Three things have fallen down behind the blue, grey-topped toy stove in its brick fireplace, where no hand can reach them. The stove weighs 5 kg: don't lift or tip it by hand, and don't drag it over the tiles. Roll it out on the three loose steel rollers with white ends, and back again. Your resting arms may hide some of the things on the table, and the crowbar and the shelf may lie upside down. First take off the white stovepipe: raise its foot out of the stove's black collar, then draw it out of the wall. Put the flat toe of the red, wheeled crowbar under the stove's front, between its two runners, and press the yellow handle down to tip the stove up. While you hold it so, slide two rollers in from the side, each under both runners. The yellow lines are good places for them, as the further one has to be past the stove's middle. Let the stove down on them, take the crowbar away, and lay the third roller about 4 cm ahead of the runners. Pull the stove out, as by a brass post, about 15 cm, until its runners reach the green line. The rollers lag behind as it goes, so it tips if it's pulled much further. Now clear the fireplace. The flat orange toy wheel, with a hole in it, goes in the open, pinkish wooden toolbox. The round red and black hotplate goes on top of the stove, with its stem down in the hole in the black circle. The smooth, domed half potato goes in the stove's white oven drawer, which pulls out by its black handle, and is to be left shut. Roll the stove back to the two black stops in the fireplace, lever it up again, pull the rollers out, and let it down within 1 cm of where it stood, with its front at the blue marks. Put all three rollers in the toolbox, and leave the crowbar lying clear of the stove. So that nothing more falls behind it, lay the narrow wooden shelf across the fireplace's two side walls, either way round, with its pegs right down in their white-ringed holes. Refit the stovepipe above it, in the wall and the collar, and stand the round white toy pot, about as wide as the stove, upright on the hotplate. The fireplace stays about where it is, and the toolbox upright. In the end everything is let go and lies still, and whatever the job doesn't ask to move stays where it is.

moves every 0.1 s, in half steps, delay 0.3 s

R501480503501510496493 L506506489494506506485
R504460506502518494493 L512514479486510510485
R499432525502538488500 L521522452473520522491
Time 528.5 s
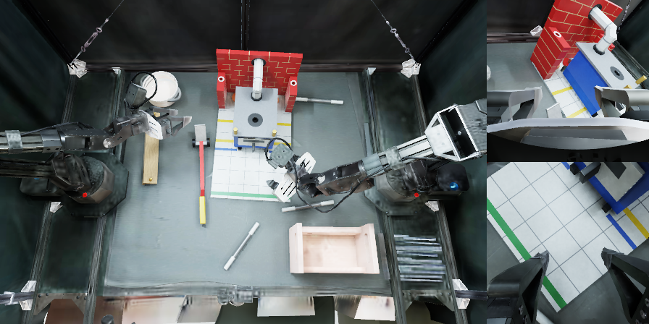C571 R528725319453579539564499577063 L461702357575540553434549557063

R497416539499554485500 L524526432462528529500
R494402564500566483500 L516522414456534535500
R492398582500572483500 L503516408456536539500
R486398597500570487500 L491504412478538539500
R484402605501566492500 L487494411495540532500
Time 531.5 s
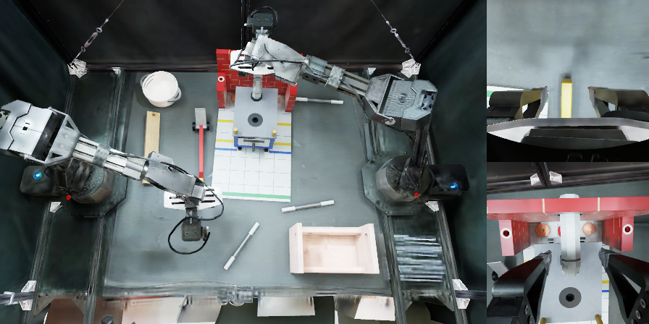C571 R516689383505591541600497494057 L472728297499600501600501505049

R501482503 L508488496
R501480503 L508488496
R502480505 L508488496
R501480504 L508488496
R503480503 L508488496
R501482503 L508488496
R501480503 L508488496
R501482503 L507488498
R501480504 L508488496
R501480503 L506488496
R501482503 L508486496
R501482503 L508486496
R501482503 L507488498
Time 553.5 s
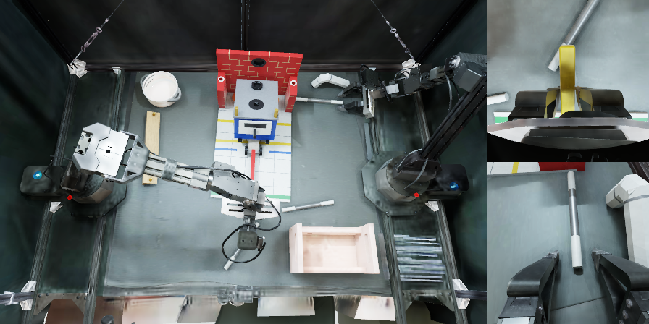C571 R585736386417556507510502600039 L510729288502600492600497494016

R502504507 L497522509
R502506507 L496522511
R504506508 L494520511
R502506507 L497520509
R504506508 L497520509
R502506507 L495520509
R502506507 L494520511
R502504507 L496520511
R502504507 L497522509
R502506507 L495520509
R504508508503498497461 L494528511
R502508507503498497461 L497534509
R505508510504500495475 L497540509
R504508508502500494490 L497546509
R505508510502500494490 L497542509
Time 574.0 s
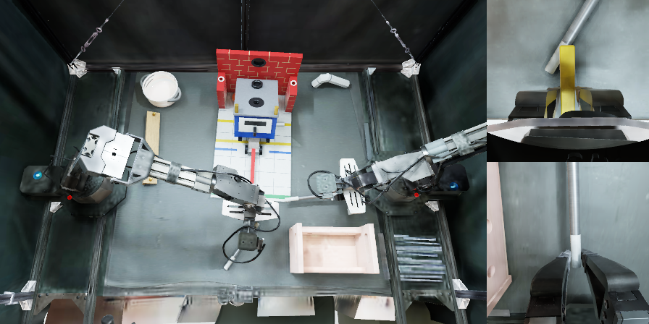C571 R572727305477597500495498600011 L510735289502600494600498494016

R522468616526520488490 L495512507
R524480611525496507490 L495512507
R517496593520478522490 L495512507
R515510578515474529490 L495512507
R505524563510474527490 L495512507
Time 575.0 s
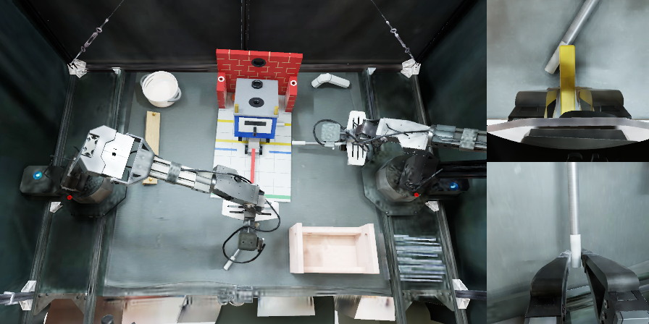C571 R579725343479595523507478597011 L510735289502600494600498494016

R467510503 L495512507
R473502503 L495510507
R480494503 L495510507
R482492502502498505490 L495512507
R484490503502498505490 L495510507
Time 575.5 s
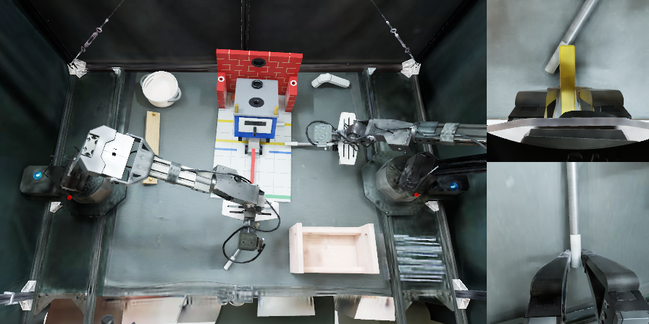C571 R574732345477595521505479598011 L510735289502600494600498494016

R486490503 L495510507
R486490503 L495512507
R486490503 L495510507
R486490503 L495512507
R489490502 L495510507
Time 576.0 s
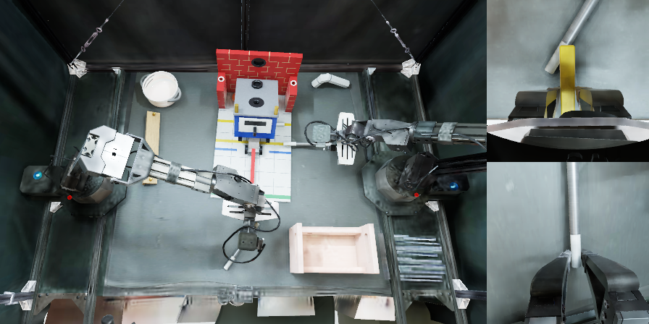C571 R573732345476595522505479598011 L510735289502600494600498494016

R489490502 L495512507
R487490502 L495512509
R486490503 L495510507
R486490503 L495510507
R487490502 L495514509
R489490502 L497510508
R486490503 L495512507
R478492503 L495512507
R467494503501500504490 L497510508
R459496502499502504490 L495510507
R454498503 L495512507
R453498502499502502490 L495512507
R452496504 L497510509
R444494503 L495510507
R435492504 L495512509
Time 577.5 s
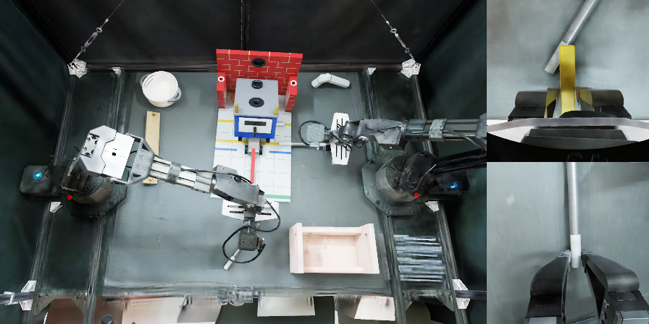C571 R568733345477595521507480598011 L510735289502600494600498494016

R426488505 L496512505
R421486506 L495512507
R419484507 L495510507
R419486507 L495512507
R419484507 L495512507
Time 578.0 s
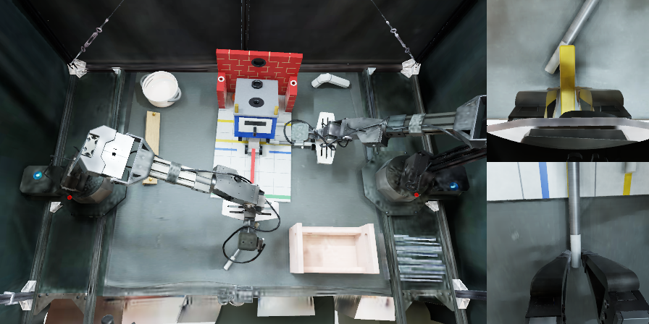C571 R558734346478595521508480598011 L510735289502600494600498494016

R420486505 L495512507
R420488505502500507490 L495512507
R420488503501500509490 L495512507
R428488504503500510490 L495512507
R437488503503500510490 L495512507
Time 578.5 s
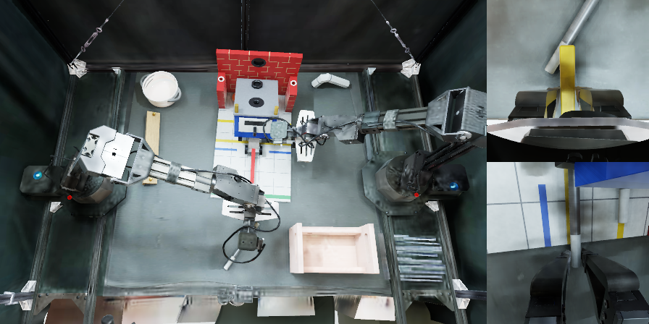C571 R542734348478595521508480598011 L510735289502600494600498494016

R451486501501498509490 L495512507
R462486499501498509490 L495512507
R470482500502498507490 L495512507
R477482498502498507490 L497510508
R482484498502498507490 L495512507
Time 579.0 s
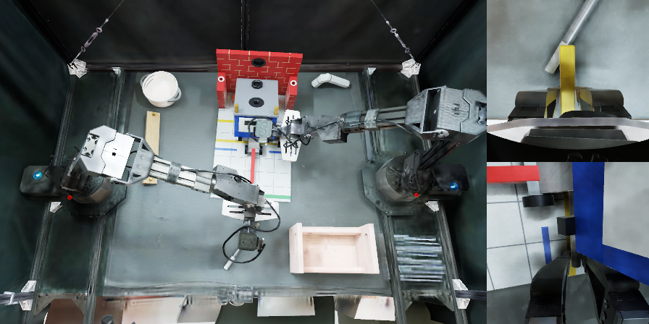C571 R533735348476595522509480598011 L510735289502600494600498494016

R484482498502498507490 L495512507
R484482498502498505490 L495512509
R484482498 L495512507
R484484496 L495510507
R484484496 L496510505
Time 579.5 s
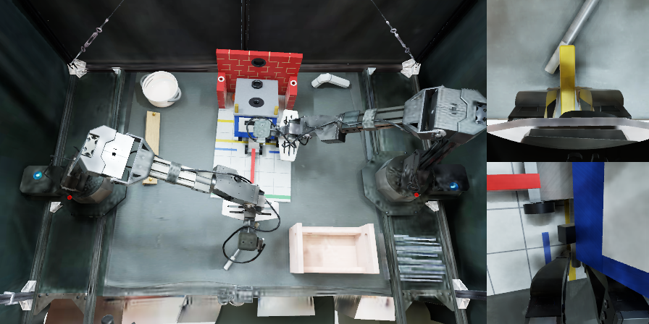C571 R533735349475594522509480598011 L510735289502600494600498494016

R484480498500498506490 L497510508
R484482498500500506490 L495514507
R485482501 L495512507
R485482501502498505490 L495512507
R485482501502498505490 L495512507
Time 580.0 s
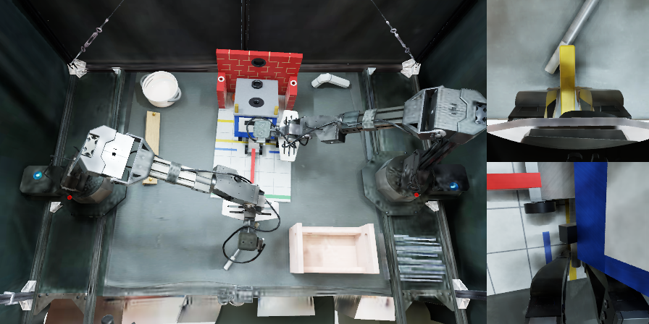C571 R533735348475595522509480598011 L510735289502600494600498494016

R485482501 L495512507
R485482501 L495510507
R485482501502500505516 L495510507
R485482501502500507516 L495512507
R484482498502498507513 L495514507
R486482497 L495512507
R488484498 L497510508
R485482499 L497510508
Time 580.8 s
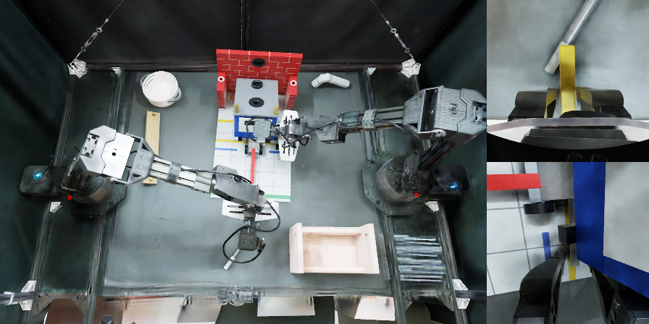C571 R532735349475594522509480598024 L510735289502600494600498494016

R488484498 L495512507
R488484498 L495512507
R487482500 L495510507
R488484498 L495512507
R487482500 L495512507
R491466497 L495512507
R491446495502498507500 L497510508
R494424492499502508500 L495512507
R496410488499504508500 L495514507
R521402495492526510500 L495512507
R544402501485548514500 L495512507
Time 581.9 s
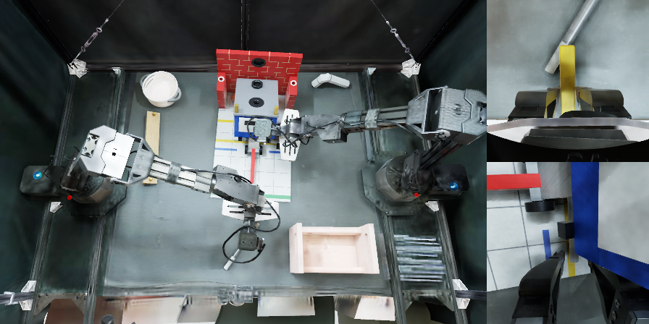C571 R533731348475594522510480598025 L510735289502600494600498494016

R560416511479566516500 L495512507
R575436521476576515500 L495512509
R580454525476580515500 L495512507
R582464525476580515500 L495510507
R581472523476578513500 L495512507
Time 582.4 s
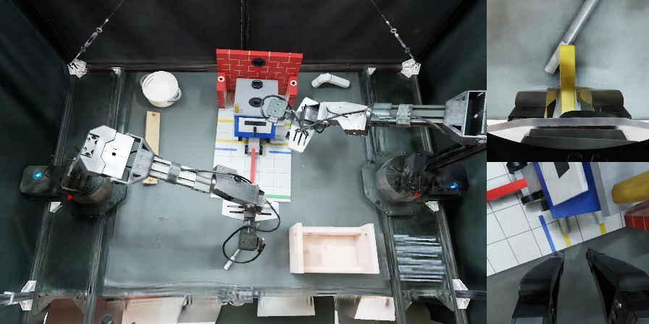C571 R543715349476595520546493589025 L510735289502600494600498494016

R580474525476580513500 L495514507
R573478522479574512500 L495512507
R565480519481568510500 L495512507
R548486513485556507500 L495512507
R535490508487548506500 L495512507
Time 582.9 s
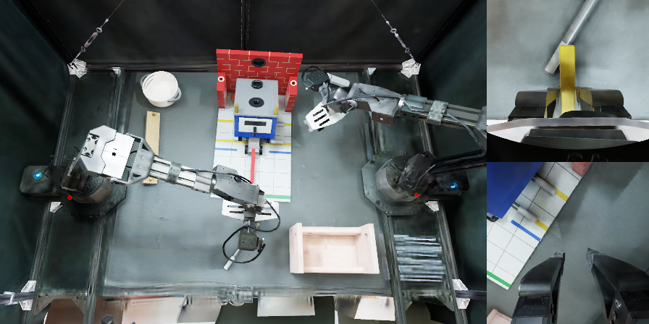C571 R561710355480596517589511544025 L510735289502600494600498494016

R518492504492528504500 L495512509
R508494501497510503500 L495510507
R501494498 L495512507
R500494500 L495510507
R500494500 L495512507
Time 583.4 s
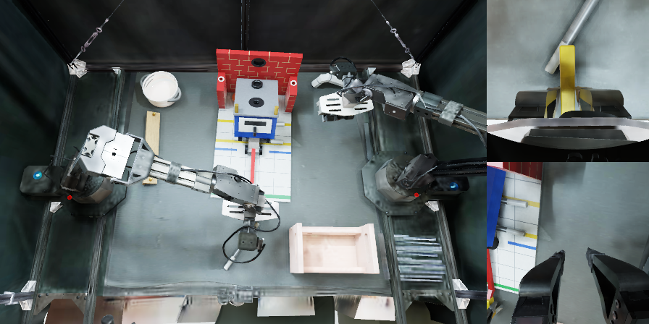C571 R568709356482597515598517513025 L510735289502600494600498494016

R500494500 L495512507
R500494500 L495512507
R500494500 L495514507
R500492500 L495512507
R500494500 L495512507
R500494500 L497510508
R500494500 L495512507
R500494500 L495512507
R500494500 L497492508498502499490
R500494500 L503472510494500498490
R500494500 L502458511490502499490
R499494502 L501450509488500498490
R499494502 L504444512486500497490
R500494500 L506442513484500496490
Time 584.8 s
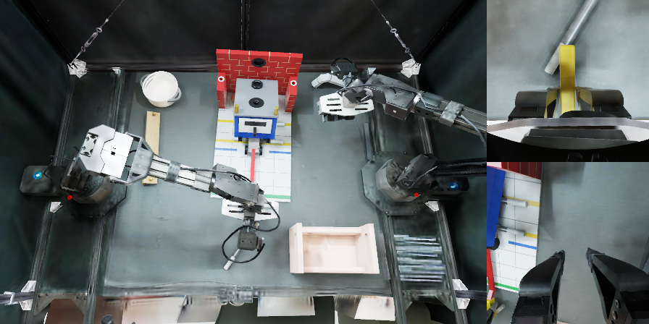C571 R568709356481597515598517513025 L510733288501599490600498493016

R500494500 L506440513482498498490
R500494500 L509438516480498497490
R500494500 L508438518478498496490
R500494500 L508440520478498496490
R500494500 L510440520478498496490
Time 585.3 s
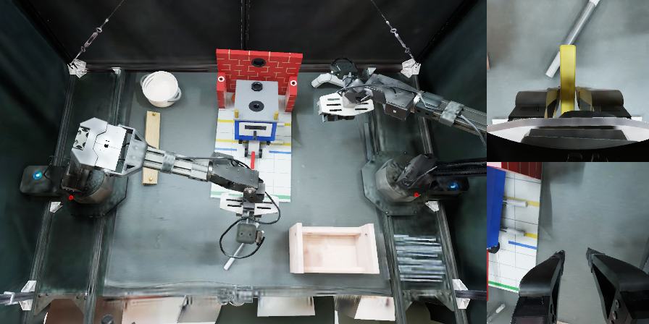C571 R568709356481597515598517513025 L509724287499597476600499492016

R500494500 L508442524478498496490
R500494500 L508442524478498496490
R500494500 L508440524477498498490
R500494500 L507440517475498498490
R500494500 L506444519475498498490
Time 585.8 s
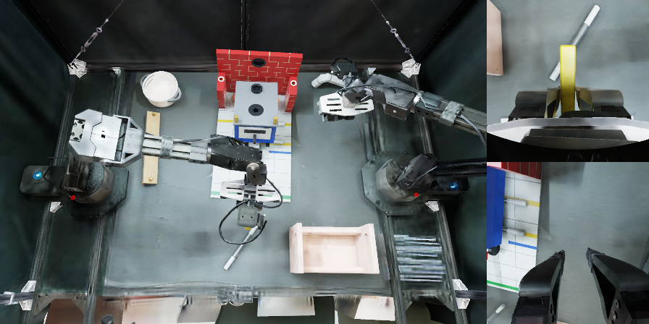C571 R568709356481597515598517513025 L509716289498591459600499493016

R499494502 L506446519475498499490
R499494502 L505450521472498501490
R497492501 L505454521475498499490
R500494500 L505454517475500499490
R500494500 L503462510481500500490
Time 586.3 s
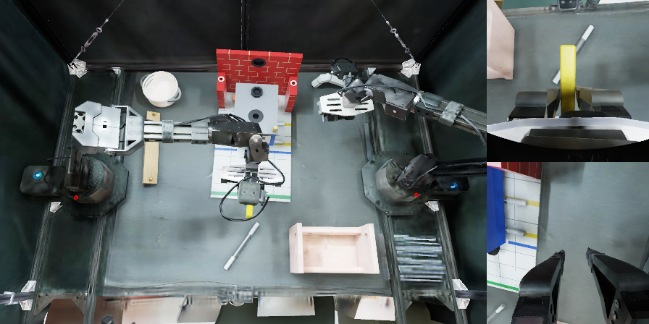C571 R568709356481597515598517513025 L509707292497583444600499493016

R500494500 L501472504487500500490
R501494503 L503478499492500499490
R499494502 L504486495
R500494500 L504488495
R499494502 L502488494
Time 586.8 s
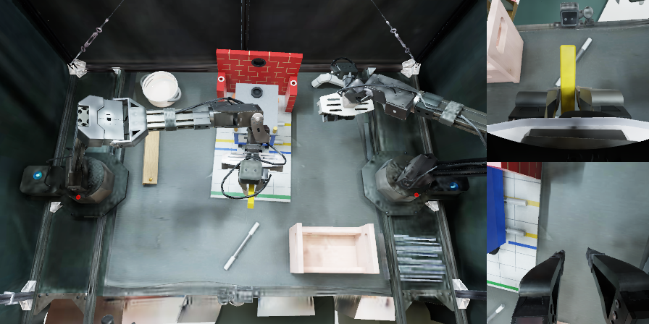C571 R568709356481597515598517513025 L510701296498575434600498494016

R500496500 L502488494
R498496499 L501490492
R500496500 L502490494
R499496502 L502488494
R499496502 L503486492
R499494502 L502488494
R500496500 L502488494
R498496499 L502488494
R497494501 L502488494
R500494500 L502488494
R498496499502500501513 L499484478
R498496499502500501513 L497480461
R497496501502498501507 L494482440
R497496501 L492480423
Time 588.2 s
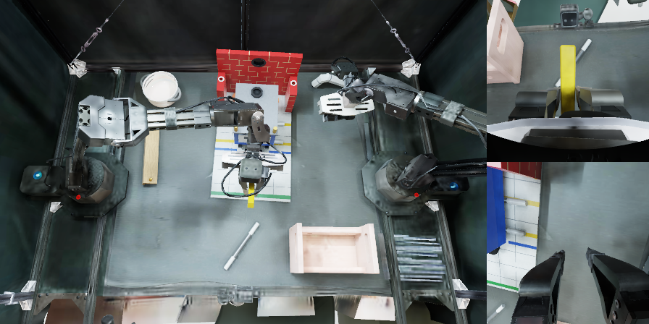C571 R568709356481597515598517513030 L510701296497575434600498494016

R488506487502488505500 L488474415501504498490
R477516475504478508500 L490468416
R458530451502468511500 L492450429508502494490
R446538432500464513500 L496436441513500492490
R425534412493472514500 L471438445511498498490
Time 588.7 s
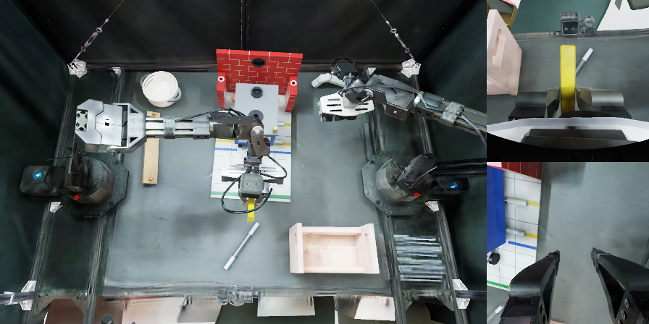C571 R567710355479597515597518517037 L509702285496575434600500494016

R414526401485480514500 L447444445506496500490
R409522391478496507500 L411482470518492509490
R410516389476508502500 L385516495531490515490
R406506388475518498500 L380544531547492512490
R408502388476526496500 L387558555557496506490
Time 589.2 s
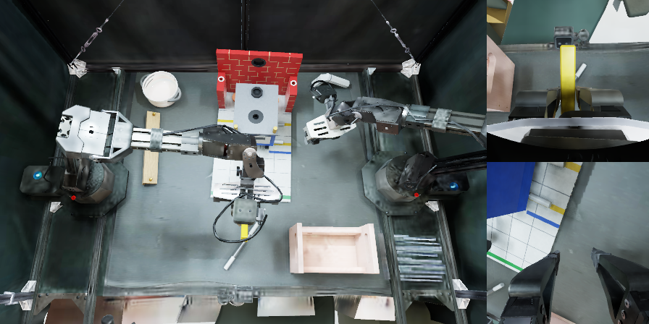C571 R553718337470595504591528530037 L501697275495581441600504497016

R409500387476534491500 L399562568560500494490
R412500385474540489500 L404560572556504486490
R415504382473548486500 L414550561542506483490
R417504381472554484500 L420544550529506485490
R427504384474554482500 L442540532517506487490
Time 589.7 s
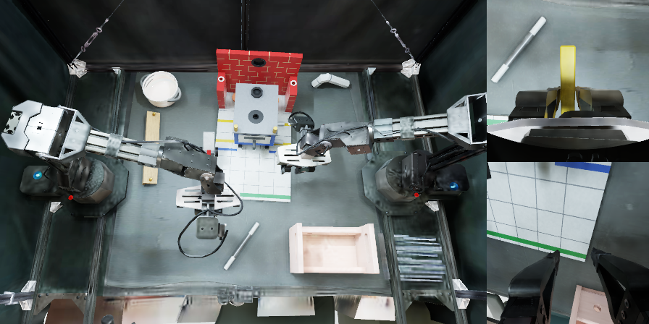C571 R535721314476597492597524499037 L477712287494597477600507503016

R431506390476552483500 L457540521512504491490
R443508405479544486500 L475542506508504496490
R450508414483538489500 L486544497504502501490
R460510433487528493500 L495544496
R469510444492520497500 L495546496
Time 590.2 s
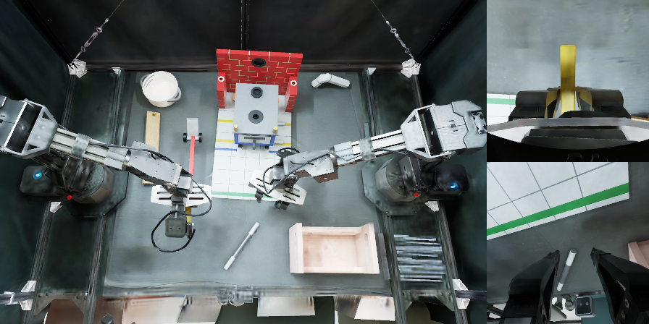C571 R521725293484597484590508458037 L466721294501600490600499500016

R477506462496510501500 L495544496
R483502475 L497542497
R488494485 L497540497
R490488488 L496538494
R491484488 L495530496
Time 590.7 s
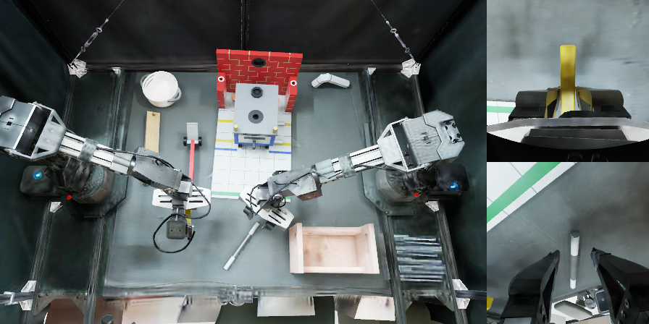C571 R515731282487597481581499441037 L465730294501600491600499500016

R491482488 L495520496
R493486489 L495512496
R491484488 L496508494
R491484488 L496508494
R494484487 L496506494
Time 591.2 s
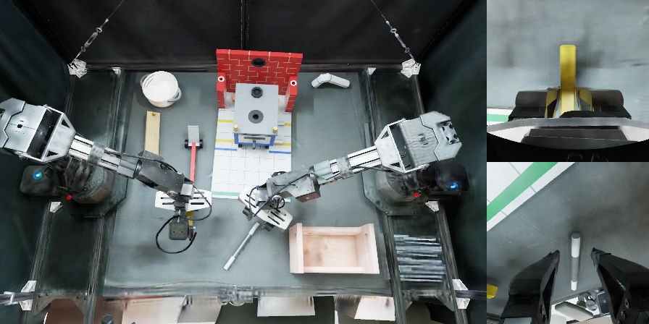C571 R515731282487597481580499441037 L465735294501600491600499500016

R493484489 L495504496
R495486490 L496506494
R494486494 L496506494
R494486494 L493506495
R494486494 L496506494
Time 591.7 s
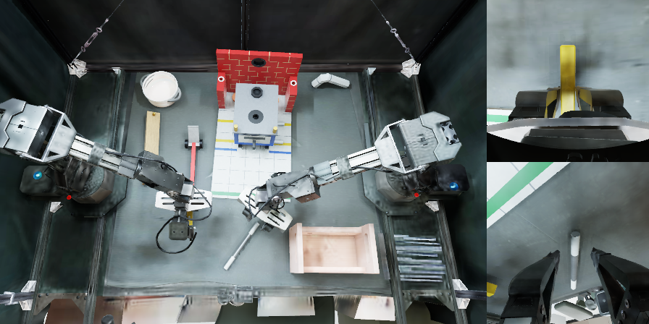C571 R515731281487597481581499441037 L465735294501600491600499500016

R496486494 L496506494
R496486494 L493506495
R496488494 L496504494
R496488492 L496506494
R496486492 L493506495
R496488494 L496504494
R498488495 L496504494
R497488497 L496504494
R495488496 L496504494
R498488495 L496504494
R498488495 L495504496
R498488495 L495504496
R497488497 L496504494
R497488497 L493506495
R495488496 L496504494
R496488494 L496504494
R495488496 L495504496
R497488497 L495504496
R497490497 L495504496
R496488499 L495504496
R497490497 L496504494
R497490497 L496502494
R497490497 L495504496
R497490497 L496504494
R497490497 L496504494
R500500494 L495504496500502500531
R501510490497500503500 L496504494500502500531
R502522488 L496504494499500502524
R503532491497500503500 L495502496499500502506
R506536494 L495502496
R508536494 L497502497
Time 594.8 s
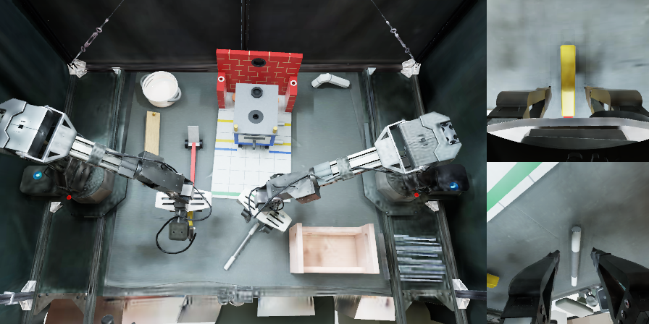C571 R513731280485597479580500440037 L465736294501600491600499500042

R509528499 L499484496500500500500
R511522500 L503466497501500498500
R511516500 L508446496
R511512500 L508432496
R508510501 L499420504502504501500
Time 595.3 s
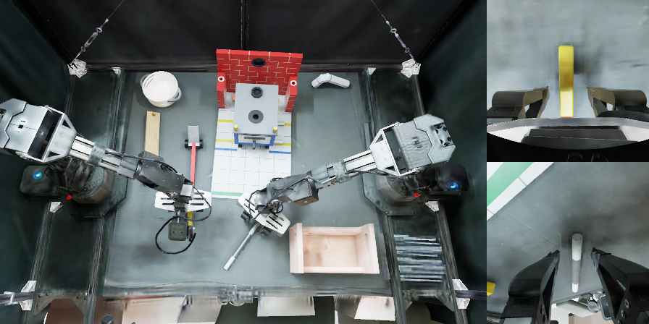C571 R513736279482596478580501439037 L464734294500600491600500499045

R510510501 L491410514505506504500
R509508499 L480410525509510510500
R511510500 L471416534512514515500
R509508499 L471432539512514515500
R509510499 L473442535510512514500
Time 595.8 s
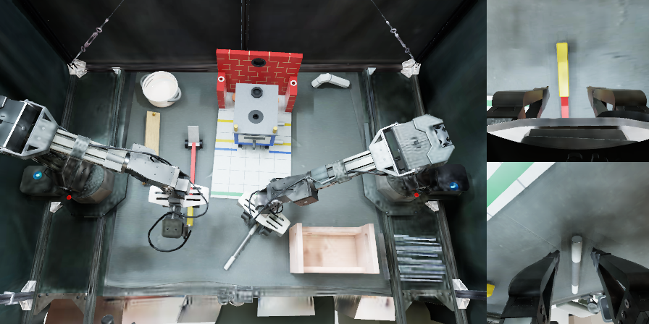C571 R513736279483596478580501439037 L463719296497600494600503495045

R508508501 L480458527507510511500
R509508499 L488466521506508508500
R507508498 L495478513503504503500
R511510500 L502484507
R508506501 L505490504
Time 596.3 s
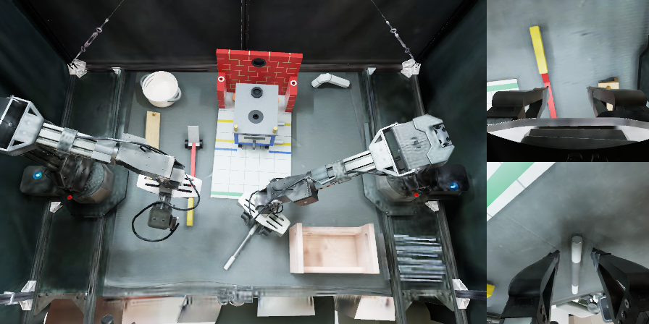C571 R513736279483596478580501439037 L456709302485599502598515485045

R506506500 L506492502
R504504499 L506492502
R504504499 L506492502
R506506502 L506492502
R504504501 L506492502
R504504501 L506492502
R506506500 L506492502
R506506500 L508492503
R506506500 L506492500
R504504499 L506494502
R506506502 L503494503
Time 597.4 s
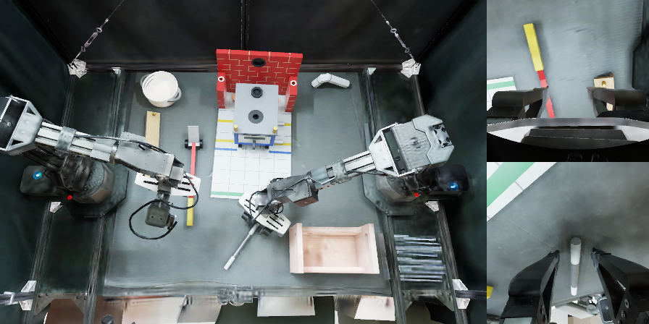C571 R513737279483596478580501440037 L456708303484599503598516484045

R506506500 L503494503
R506504500 L504496501
R504504499 L504494501
R503504499 L503494503
R504506499 L504496501
R504504501 L502496501
L503494503
R504502499 L502496501
R504502499 L504496501
L504494501
L504496501
R502502501501498498463 L504496501
R503506499501498498463 L504496501
R501504498500500500476 L504496501
R499504502500500500489 L504496501
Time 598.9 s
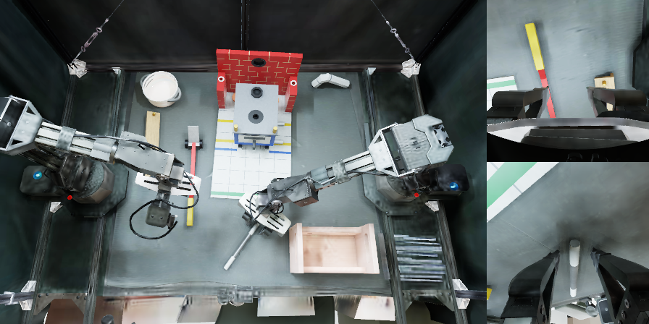C571 R514737279484596478580500440024 L456708303485599503598516485045

R501504498500500500489 L504496501
R501504498500500500489 L502496501
R500504500 L502496501
L504496501
L501496503
L504496501
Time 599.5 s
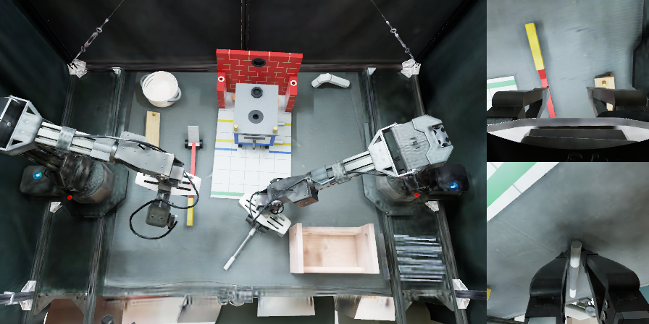C571 R514738279484596478580500440012 L456708303485599503598516485045

L504496501
R502504501 L502496501
L504496501
L504496501
L502496501
R502504501 L504496501
L504496501
L502496501
L504496501
L502496501
L504496501
R496480501 L502496501
R492458499499500504490 L502496501
R492438499 L504496501
R487416500 L502496501
R496394516498516506490 L501496503
R509386533499530504490 L502496501
R531396567499548502490 L502496501
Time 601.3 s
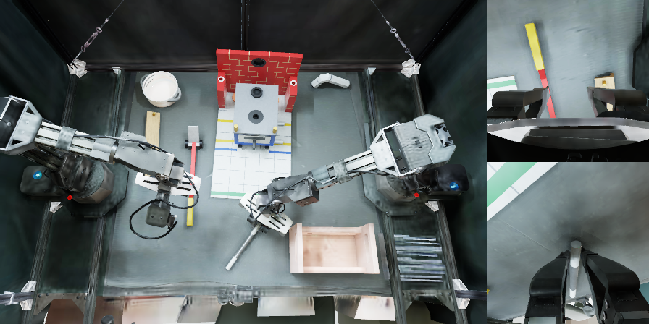C571 R515735279486597479581499441012 L456708303485599503598516485045

R556416599498562499490 L504496501
R570440619496570499490 L501496503
R576458625496572499490 L504496501
R574478626496572501490 L502496501
R572490626496572501490 L502496501
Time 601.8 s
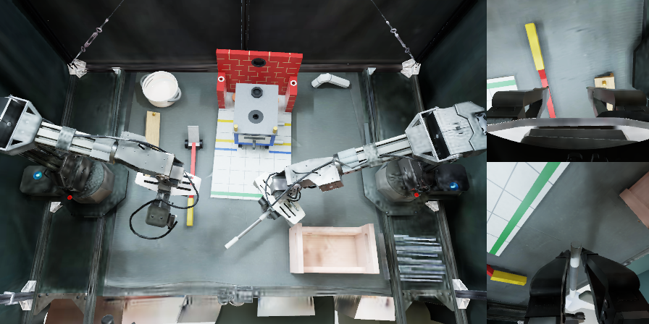C571 R525717292482597484554496416012 L456708303485599503598516485045

R553508619496566501490 L504496501
R535520608495558502490 L502496501
R512538585497542503490 L504496501
R493548568497530501490 L504496501
R479546548497516501490
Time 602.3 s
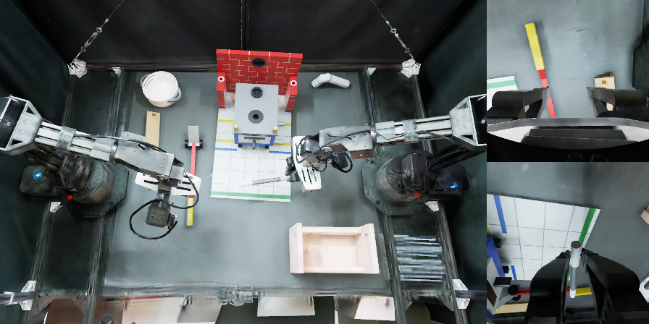C571 R539718316478597491507492401012 L456708303485599503598516485045

R471540540499508502490 L502496501
R473530533
R470520530
R475510523 L502496501
R478502520501504504490 L502496501
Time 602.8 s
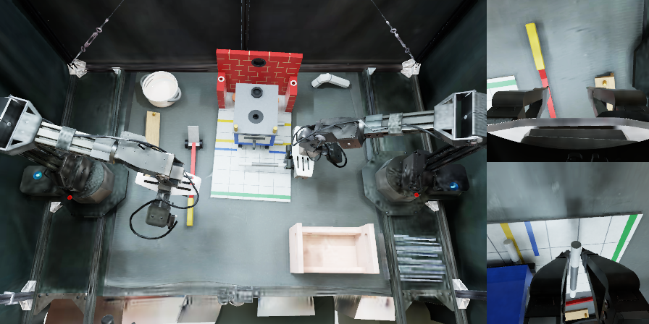C571 R537729326477597493495491400012 L456708303485599503598515485045

R483494517
R485490514
R487488512 L502496501
R487488512
R487488512
